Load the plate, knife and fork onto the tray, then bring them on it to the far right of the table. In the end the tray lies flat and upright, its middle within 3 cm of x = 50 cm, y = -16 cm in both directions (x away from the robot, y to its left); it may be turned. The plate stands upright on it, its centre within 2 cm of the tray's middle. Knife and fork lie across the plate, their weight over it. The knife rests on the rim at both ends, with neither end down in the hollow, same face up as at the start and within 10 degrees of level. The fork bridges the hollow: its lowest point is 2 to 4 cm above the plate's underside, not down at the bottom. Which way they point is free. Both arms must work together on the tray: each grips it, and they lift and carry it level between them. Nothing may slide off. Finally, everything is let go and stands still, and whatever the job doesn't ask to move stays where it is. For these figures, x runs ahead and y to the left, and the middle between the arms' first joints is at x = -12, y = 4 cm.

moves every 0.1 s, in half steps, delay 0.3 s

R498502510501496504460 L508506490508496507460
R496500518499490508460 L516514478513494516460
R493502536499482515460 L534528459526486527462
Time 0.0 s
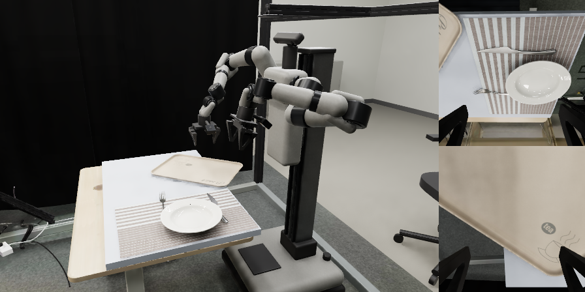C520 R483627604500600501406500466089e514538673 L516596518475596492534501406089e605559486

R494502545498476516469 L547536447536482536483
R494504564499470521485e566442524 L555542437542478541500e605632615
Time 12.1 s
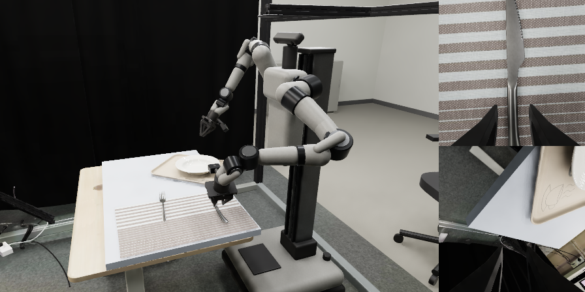C520 R477631649451584477466457416023e545519682 L500650502489591539596499529030e595585490

L494508500
L498506499
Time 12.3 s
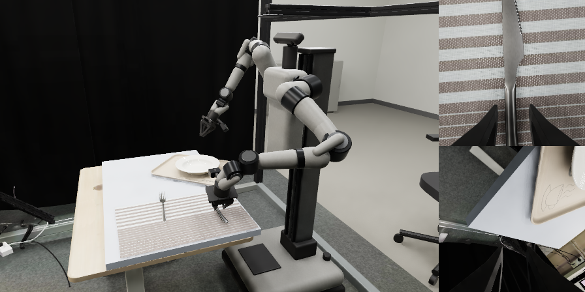C520 R477631649451584477466457416023e545519682 L501653502490591540596498528030e595587491

L500506500
L500506500
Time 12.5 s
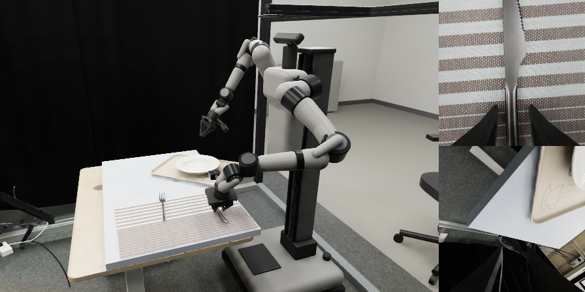C520 R477631649451584477466457416023e545519682 L500654502490591540596499528030e595587491

L500506500
L502506501
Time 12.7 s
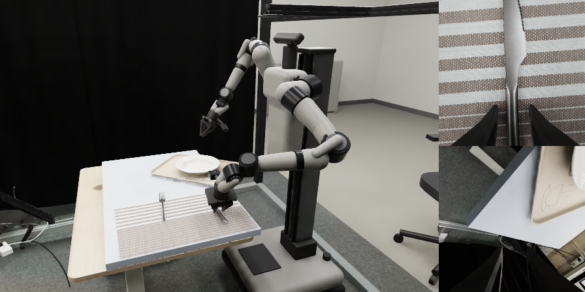C520 R477631649451584477466457416023e545519682 L500654502489591540596499528030e594588491

L502504501
L502504501
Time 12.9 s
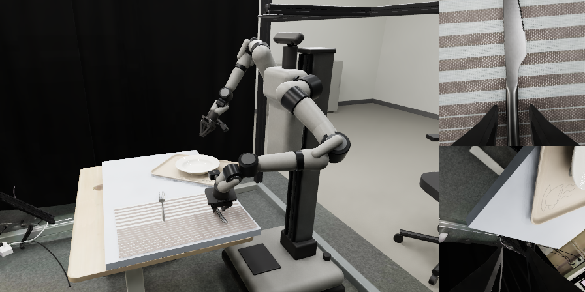C520 R477631649451584477466457416023e545519682 L500654502489591540596499528030e594588491

L502504501
hold
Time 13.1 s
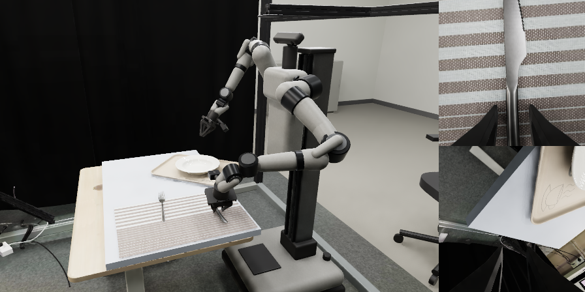C520 R477631649451584477466457416023e545519682 L500654502489591539596500528030e594588491

L502504501500500500470
L502504501500500500470
L504504501501502498483
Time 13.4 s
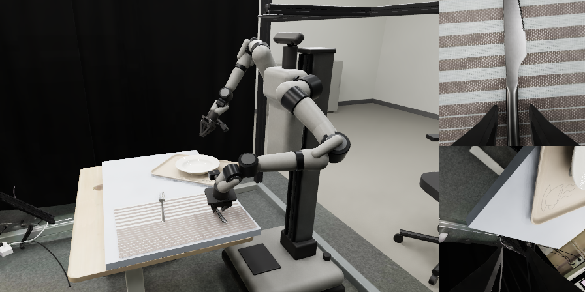C520 R477631649451584477466457416023e545519682 L500654502489591539596500528030e594588491

L504504501501500498489
L504502501500500500489
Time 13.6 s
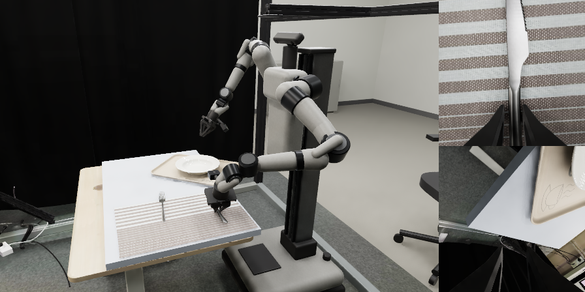C520 R477631649451584477466457416023e545519682 L499654502488591539596500528015e594588491

L504502501500500500489
L504482501
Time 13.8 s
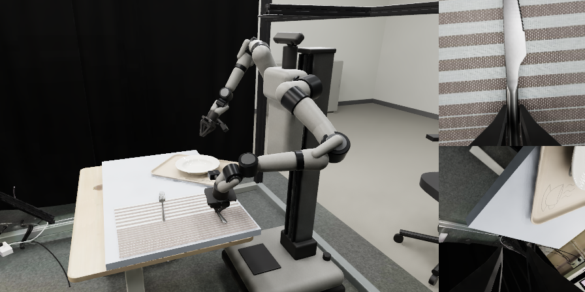C520 R477631649451584477466457416023e545519682 L499654502488591539596501528012e594588491

L503458503503502499490
L498424516500506500490
L488394527497508501490
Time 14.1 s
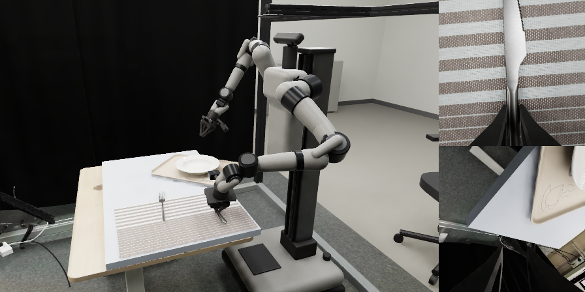C520 R477631649451584477466457416023e545519682 L499654502488591539596501528012e595587491

L478412573499510502490
L469440604499510502490e461484490
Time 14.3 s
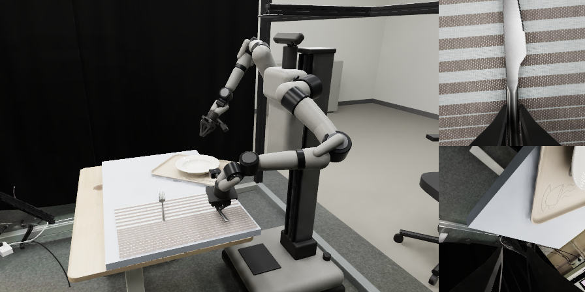C520 R477631649451584477466457416023e545519682 L501651503489591540596499528012e595586490

L467464631501512503490e446500502
L459464625498508506490
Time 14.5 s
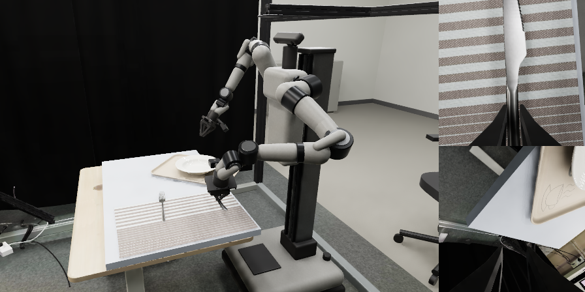C520 R477631649451584477466457416023e545519682 L499642507490591540597499525012e595583489

L446460619497506509490
L451464629500508506490
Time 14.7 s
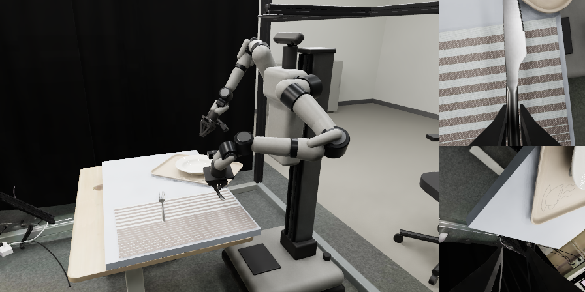C520 R477631649451584477466457416023e545519682 L499640520495591541598496521012e591583489

L456470631502510505490e411508527
L453472628501508504490e406500530
